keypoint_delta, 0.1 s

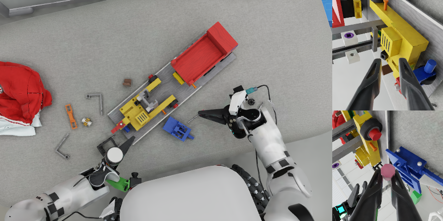R 114 972 81, -86 49 15, 38 80 -46, 9. L -83 938 -2, 55 49 68, -30 87 -39, 17. Camera 1023, 1 100 9, 100 -1 0

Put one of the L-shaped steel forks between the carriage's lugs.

R500500500503507496497493504 L497488524509514477520526466
